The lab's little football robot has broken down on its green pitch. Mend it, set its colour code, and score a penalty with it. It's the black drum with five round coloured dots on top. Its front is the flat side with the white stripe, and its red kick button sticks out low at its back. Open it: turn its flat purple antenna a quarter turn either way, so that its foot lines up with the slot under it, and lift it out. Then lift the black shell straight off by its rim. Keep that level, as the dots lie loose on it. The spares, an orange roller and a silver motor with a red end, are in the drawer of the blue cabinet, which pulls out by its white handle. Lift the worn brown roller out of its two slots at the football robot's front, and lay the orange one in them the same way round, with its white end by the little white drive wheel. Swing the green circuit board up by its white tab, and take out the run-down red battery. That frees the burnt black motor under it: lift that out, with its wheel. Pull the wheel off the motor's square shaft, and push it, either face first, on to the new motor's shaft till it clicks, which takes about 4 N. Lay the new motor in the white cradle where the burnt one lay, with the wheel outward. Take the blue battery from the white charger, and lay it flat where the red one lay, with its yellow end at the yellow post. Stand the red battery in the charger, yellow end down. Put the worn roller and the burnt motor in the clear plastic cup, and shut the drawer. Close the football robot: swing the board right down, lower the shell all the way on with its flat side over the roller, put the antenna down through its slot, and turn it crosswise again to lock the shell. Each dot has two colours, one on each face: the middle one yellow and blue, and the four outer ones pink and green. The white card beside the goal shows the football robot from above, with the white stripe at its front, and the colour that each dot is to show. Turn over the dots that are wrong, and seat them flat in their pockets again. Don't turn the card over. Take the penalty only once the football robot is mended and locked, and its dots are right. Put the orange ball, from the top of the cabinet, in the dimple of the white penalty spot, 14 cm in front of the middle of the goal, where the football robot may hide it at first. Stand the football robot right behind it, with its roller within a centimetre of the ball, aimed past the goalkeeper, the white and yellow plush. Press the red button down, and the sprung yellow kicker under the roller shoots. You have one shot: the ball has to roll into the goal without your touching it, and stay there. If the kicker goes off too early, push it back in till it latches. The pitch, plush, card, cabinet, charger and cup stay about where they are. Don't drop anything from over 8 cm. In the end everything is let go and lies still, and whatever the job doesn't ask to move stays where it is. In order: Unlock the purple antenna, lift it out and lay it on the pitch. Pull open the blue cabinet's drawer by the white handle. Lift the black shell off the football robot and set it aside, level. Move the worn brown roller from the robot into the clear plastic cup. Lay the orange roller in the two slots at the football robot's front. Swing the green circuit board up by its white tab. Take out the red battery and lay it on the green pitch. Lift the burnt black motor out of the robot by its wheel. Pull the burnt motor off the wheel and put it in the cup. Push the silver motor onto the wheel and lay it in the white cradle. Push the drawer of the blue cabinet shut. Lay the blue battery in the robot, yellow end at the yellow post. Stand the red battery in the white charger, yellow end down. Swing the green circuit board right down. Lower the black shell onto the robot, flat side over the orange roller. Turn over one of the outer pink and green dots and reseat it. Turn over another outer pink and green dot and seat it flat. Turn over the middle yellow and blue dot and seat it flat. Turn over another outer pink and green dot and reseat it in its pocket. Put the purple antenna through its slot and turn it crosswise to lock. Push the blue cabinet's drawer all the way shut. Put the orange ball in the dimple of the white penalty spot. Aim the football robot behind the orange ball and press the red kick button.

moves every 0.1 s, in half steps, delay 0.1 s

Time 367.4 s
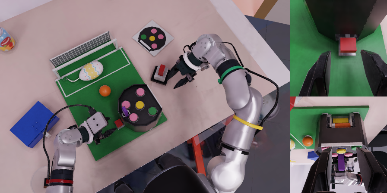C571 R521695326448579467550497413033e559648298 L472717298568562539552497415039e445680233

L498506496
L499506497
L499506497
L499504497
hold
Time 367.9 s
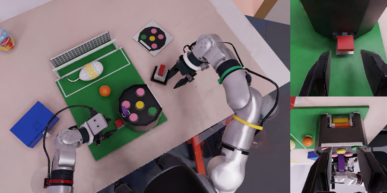C571 R521695326448579467550497413033e559648298 L472717297568562538550497414039e445680233

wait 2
L507508504
L515514507
L517516510
L514514508
L511512509
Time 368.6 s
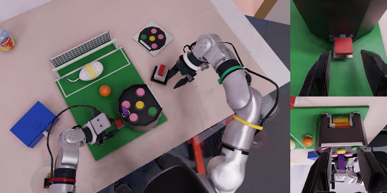C571 R521695326448579467550497413033e559648298 L474719298569562537549496413039e446682234

L509510508
L509510508
L509510508
L507508507
L504504505
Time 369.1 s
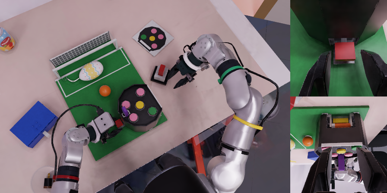C571 R521695326448579467550497413033e559648298 L477722299569563537550496413039e447683235

hold
hold
hold
L502500501499500502462
L502500501499500502462
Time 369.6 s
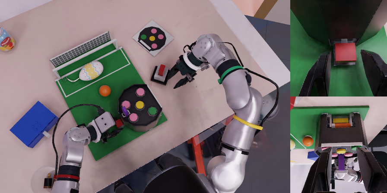C571 R521695326448579467550497413033e559648298 L477722299569563537550496414032e447683236

L502500501499500502476
L503500499500500500477
L503500499500500500477
L503498499500500500477
hold
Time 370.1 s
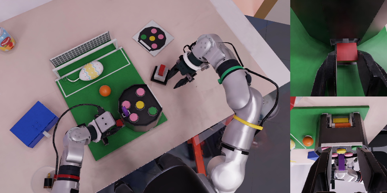C571 R521695326448579467550497413033e559648298 L477722300568563537550496414024e447683236

hold
hold
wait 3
L500492500
L500486500
L498486499
